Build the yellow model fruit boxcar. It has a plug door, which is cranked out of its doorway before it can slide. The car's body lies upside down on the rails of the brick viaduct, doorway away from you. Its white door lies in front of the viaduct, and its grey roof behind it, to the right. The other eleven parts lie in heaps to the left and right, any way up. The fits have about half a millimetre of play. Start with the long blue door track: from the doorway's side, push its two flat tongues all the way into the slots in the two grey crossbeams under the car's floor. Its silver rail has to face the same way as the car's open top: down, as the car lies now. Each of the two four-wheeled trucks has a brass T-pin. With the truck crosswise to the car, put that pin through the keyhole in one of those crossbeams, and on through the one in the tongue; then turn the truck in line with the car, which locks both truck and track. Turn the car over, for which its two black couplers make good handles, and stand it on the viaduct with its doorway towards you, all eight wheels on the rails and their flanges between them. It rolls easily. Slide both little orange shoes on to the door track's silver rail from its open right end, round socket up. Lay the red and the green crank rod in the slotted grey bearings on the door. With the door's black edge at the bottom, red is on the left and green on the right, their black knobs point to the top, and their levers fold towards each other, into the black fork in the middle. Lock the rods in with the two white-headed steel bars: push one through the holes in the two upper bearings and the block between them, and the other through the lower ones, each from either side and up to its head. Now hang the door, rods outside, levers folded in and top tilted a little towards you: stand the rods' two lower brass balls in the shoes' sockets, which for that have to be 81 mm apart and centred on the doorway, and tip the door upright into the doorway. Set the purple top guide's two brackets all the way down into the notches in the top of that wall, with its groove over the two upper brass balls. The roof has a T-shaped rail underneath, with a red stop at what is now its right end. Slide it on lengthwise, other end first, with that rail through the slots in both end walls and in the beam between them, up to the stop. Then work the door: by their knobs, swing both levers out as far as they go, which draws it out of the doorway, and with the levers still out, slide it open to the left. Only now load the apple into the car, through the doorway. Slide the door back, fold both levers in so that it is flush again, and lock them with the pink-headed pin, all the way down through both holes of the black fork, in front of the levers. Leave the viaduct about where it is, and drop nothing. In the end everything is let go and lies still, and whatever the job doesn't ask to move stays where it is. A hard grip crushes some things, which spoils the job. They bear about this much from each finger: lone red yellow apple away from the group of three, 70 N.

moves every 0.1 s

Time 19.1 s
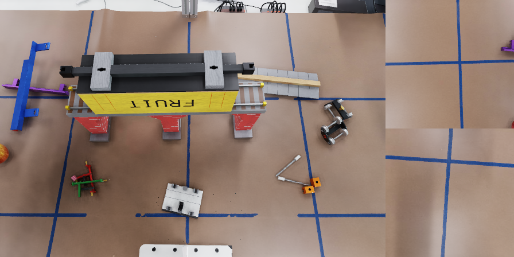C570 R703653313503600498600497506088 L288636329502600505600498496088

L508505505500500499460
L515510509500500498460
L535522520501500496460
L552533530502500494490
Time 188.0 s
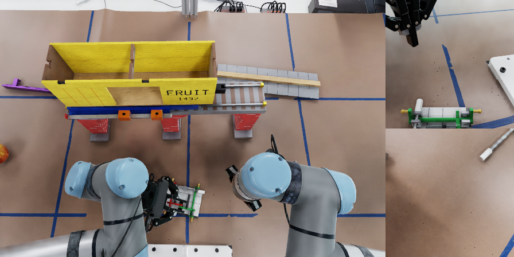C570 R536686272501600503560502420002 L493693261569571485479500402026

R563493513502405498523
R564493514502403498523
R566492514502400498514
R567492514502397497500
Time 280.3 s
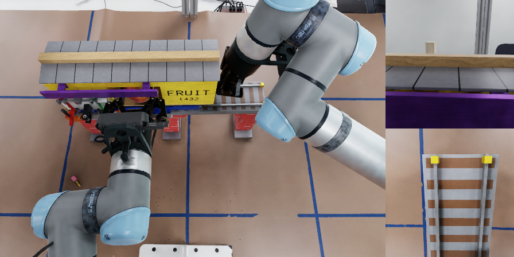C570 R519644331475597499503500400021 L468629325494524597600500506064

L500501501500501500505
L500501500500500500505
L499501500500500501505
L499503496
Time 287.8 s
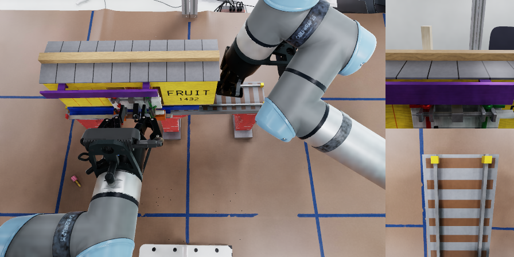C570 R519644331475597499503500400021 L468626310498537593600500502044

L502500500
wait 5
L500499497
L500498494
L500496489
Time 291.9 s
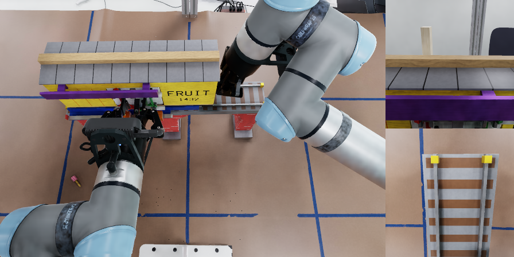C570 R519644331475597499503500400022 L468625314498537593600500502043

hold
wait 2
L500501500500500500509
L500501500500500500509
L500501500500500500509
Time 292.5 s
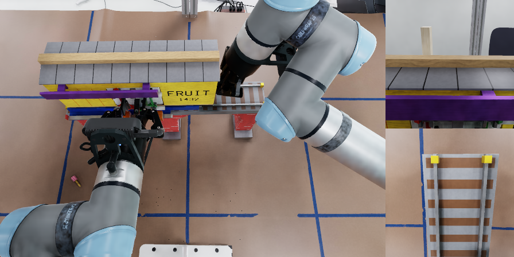C570 R519644331475597499503500400022 L468625314498537593600500502047

L500501500500500500509
L500500498
L500499495
L500495485
L500491476
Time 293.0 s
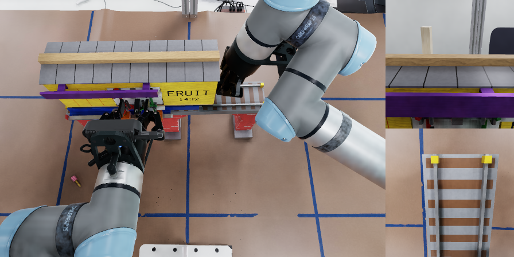C570 R519644331475597499503500400022 L468625313498537593600500502052

L492497467494497498500
L483505461489495496500
L464527459478489492500
L447547459469483488500
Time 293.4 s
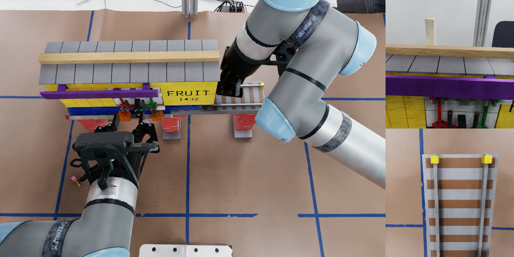C570 R519644331475597499503500400022 L464627304496545589600497506052

L432564460461479486500
L423574460455476484500
L418579460453474482476
L418581459451473481476
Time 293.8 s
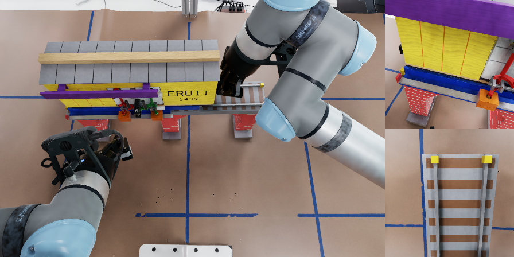C570 R519644331475597499503500400022 L449642297489570570597491524052

L418582458450473481476
L419581458450473481490
L420580459451474481492
L422577460452474481500
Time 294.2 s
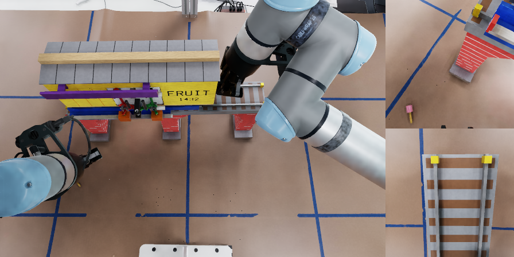C570 R519644331475597499503500400021 L427665286491596527585493552028

L433563466460478484500
L444549472467482487500
L462531481478488491500
L476518489486493495500
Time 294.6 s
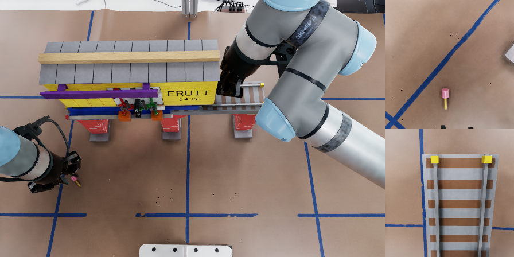C570 R519644331475597499503500400021 L414677279500600500576500565028

L487509494492496497500
L493504497496498499500
L496502499
L497501500
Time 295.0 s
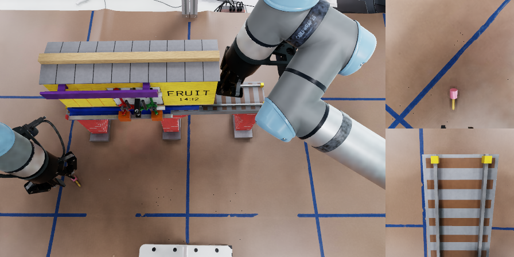C570 R519644331475597499503500400021 L411680278502600493574503567028

hold
hold
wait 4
L499503502
L497507504
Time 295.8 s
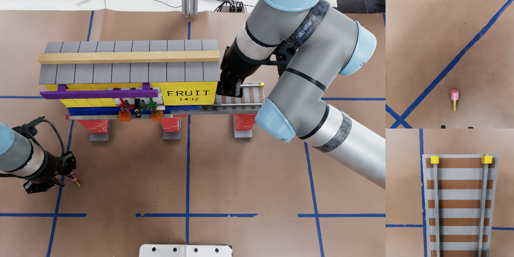C570 R519644331475597499503500400021 L411680278502600493574503567028

L492517508
L488526513500500499500
L487533514
L487538513
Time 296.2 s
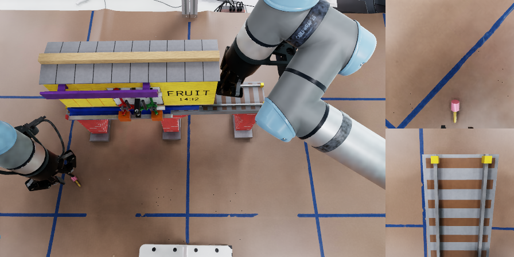C570 R519644331475597499503500400021 L408685280502600493574503567028

L491539509
L495538505
L498533502
L500528499
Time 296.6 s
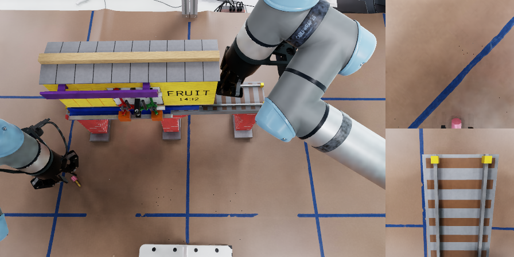C570 R519644331475597499503500400021 L406694282503600493574503567028

L501521499
L501515499
L502510499
L502506499
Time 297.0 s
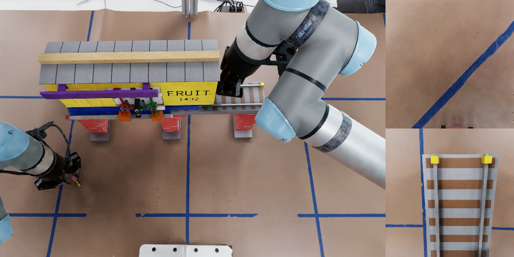C570 R519644331475597499503500400021 L406698282503600493574503567028

L502503499
L502502499
L502501499
hold
hold
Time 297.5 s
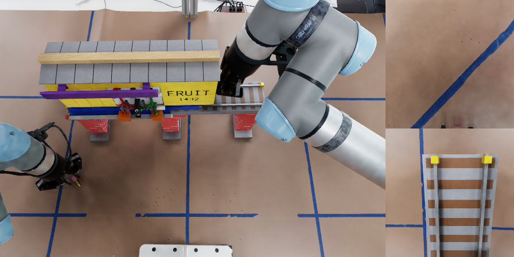C570 R519644331475597499503500400021 L406699282503600493574503567028

hold
hold
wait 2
L499500500499500500472
L499500500499500500472
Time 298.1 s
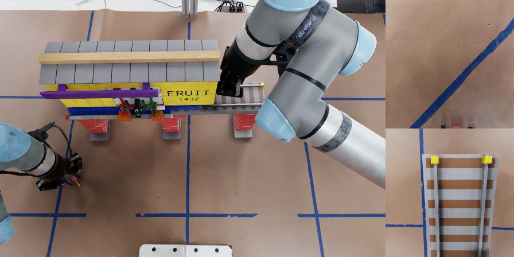C570 R519644331475597499503500400021 L407699282503600493574503567028

L499500500499500500472
L499499501
L499499501500500500488
L500500501500500500488
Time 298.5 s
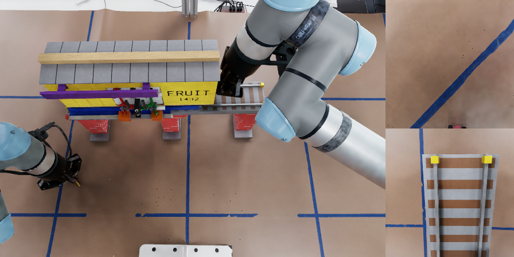C570 R519644331475597499503500400021 L406699282503600492574503567012

L500500501500500500488
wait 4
R500501500500500500518
R500501500500500500518
R500501500500500500518
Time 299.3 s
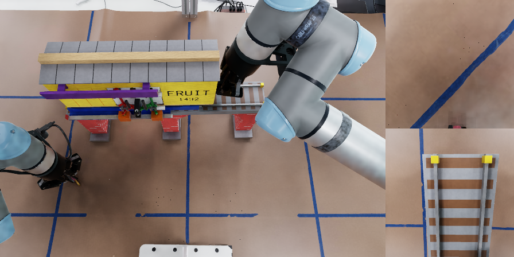C570 R519644331475597499503500400022 L406699282503600492574503567012

R500501500500500500518
R501498500500501500516 L500495499
R502496500 L500491499
R504486500 L501480499501499500490
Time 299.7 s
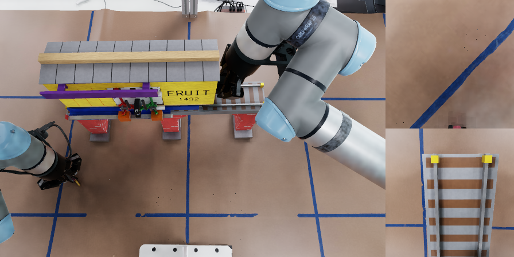C570 R519644331475597499502500400039 L407698282503600492574503567012

R507476500 L502469500
R511462506504501502500 L516460504510491502490
R514450511508501503500 L530453508518483503490
R517434523520505509500 L552443516530481501490
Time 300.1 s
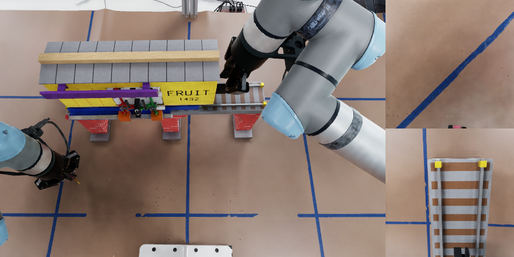C570 R520638331474597501502501400039 L409691283502600496571501570012

R520422533530508515500 L569435522539481498490
R516407534536513523500 L581426529545493495490
R510395531539516531500 L587419533548505495490
R492393514532518539500 L587412535549518500490
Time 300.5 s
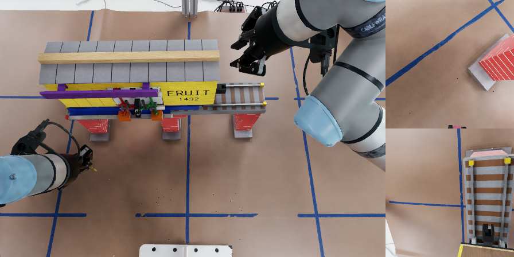C570 R524617339460586530490529405039 L428674290503594534564472572012

R476394497524517546500 L584407536550526507490
R453417474509512549500 L579401534551531519490
R435440456496506549500 L573397532552532529490
R424469440486496546500 L569393526552530541490
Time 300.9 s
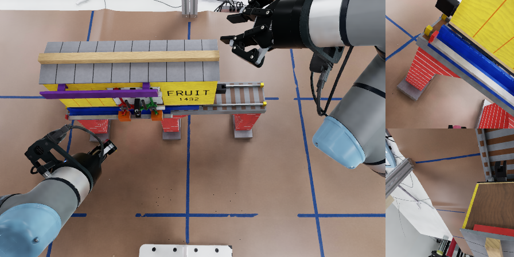C570 R514596336435561546467532411039 L447652298505572569582458538012

R418492429480488542500 L567390521553526550490
R426508420481480539500 L563399515547521549490
R434517413483474537500 L560409512542517546490
R453517421489475532500 L546435514530511534490
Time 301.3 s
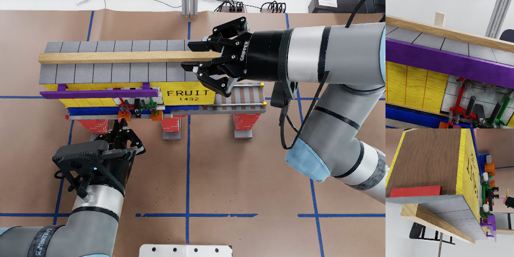C570 R496596318413540527473508404039 L462628303498539592598485509012

R470515432493477526500 L532458519520507523490
R484510453496484518500 L519477520511504513490
R493506470498490511500 L510489519506502507490
R497504484499494506500 L504494515503501503490
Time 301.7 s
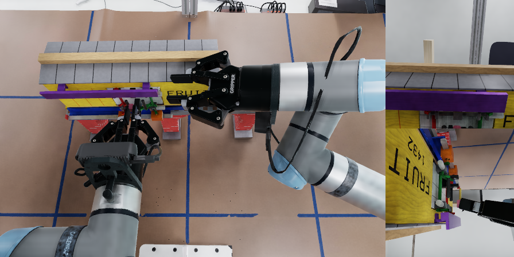C570 R490599305404525512488500401039 L468621308497527596600499503012

R499502492499497503500 L502497510
R500501497 L501498505
L500499503
hold
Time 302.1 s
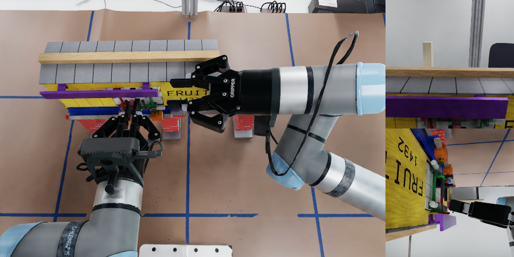C570 R490599303403523510490499401039 L468620309498526597600499503012

hold
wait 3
L500502500
L500503500
L500504500
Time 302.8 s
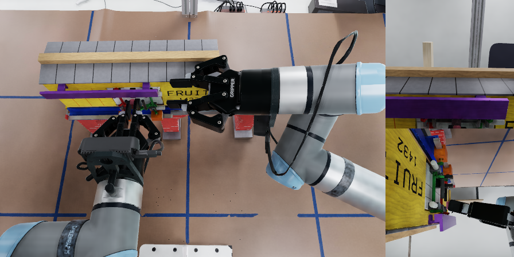C570 R490599304403523510490499401039 L468620310498526597600499503012

L500505500
L500505500
L500506499
L500507499
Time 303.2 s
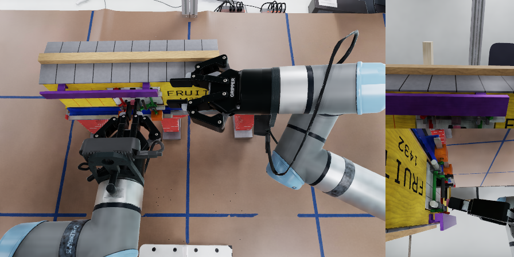C570 R490599304403523510490499401039 L468621310498526597600499503012

L500508499
L500510499
L500511499
L500511499
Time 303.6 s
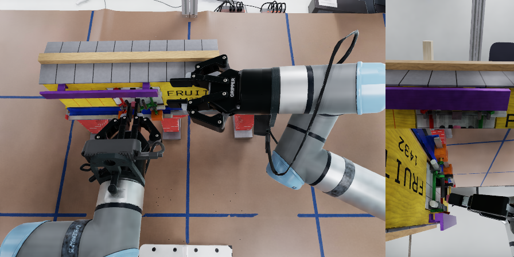C570 R490599304403523510490499401039 L468623310497526597600499503012

L500510499
L500509499
L500508499
L500507499
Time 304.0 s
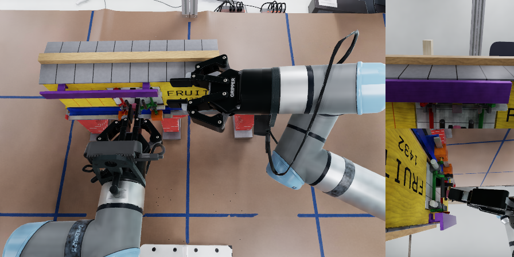C570 R490599304403523510490499401039 L468625310497526596600499503012

L500507499
L500506499
L500505499
L500504499
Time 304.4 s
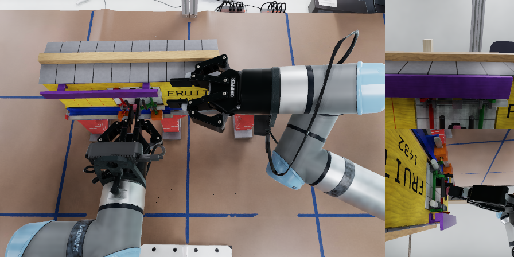C570 R490599304403523510490499401039 L468627310498526597600499503012

L500503499
L500502499
hold
hold
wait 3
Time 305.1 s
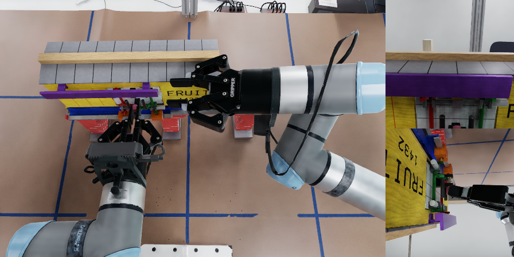C570 R490599304403523510490499401039 L468627310498526597600499503012

L500502499500500500514
L500502499500500500508
L500502499500500500508
L500501499500500501508
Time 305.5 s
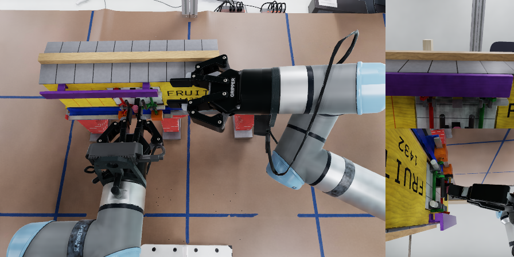C570 R490599304403523510490499401039 L468627310497526597600499503020

L500500497
L500499494
L501496485
L502492476
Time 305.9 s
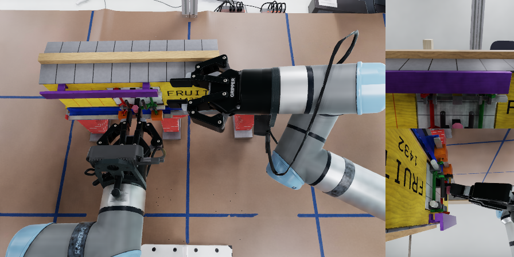C570 R490599304403523510490499401039 L468628308497526597600500503020

L502489464
L502486456
L502487458
L501487463
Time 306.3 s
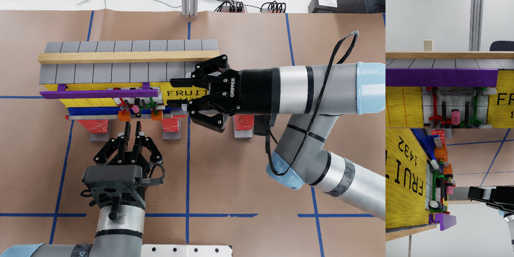C570 R490599304403523510490499401039 L468625299497526597600500503020

L501490475
L501493485
L501495492
L501497496
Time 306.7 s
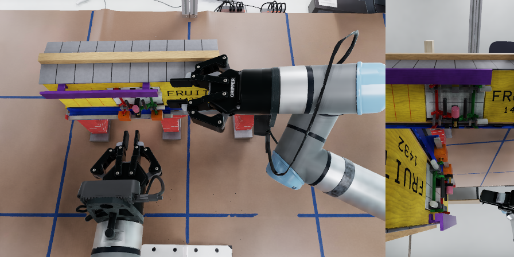C570 R490599304403523510490499401039 L468624294497526597600500503020

L501497498
L501498499
L500498500
hold
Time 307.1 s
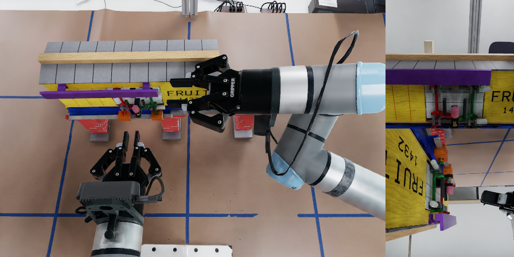C570 R490599304403523510490499401039 L468624294497526597600500503020

hold
hold
hold
hold
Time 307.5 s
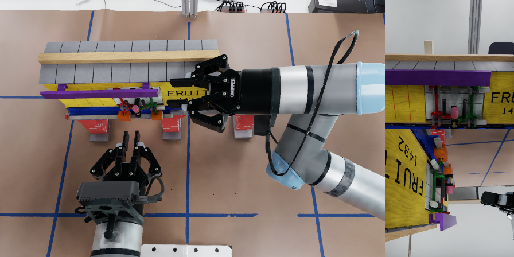C570 R490599304403523510490499401039 L468623294497526597600500503020

hold
R505498498500500500540 L494501500500500500540
R511496496500500500540 L488501500500500500540
R524490492500500500540 L475500500500500500540
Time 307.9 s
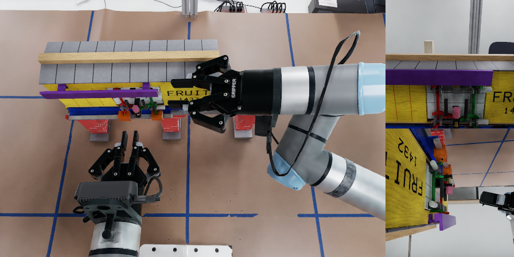C570 R491599303403523510490499401044 L467623294497526597600500503028

R535484489500500500540 L464500500500500500540
R537483490500500500539 L463500500500500499540
R534484490500500500525 L466500499500500499537
R525488493501500500512 L476500499500500499528
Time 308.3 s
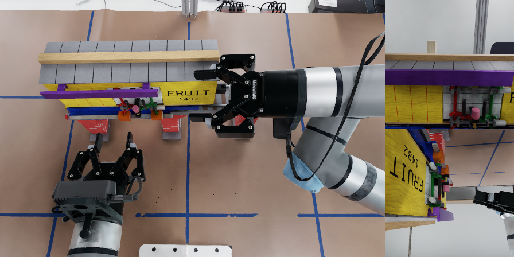C570 R499596301403523509490499401082 L459623294497526597600500503067

R516492496501500500509 L485499499500500500528
R509495498 L492499500500500500514
R505497499 L496500500
R502497500
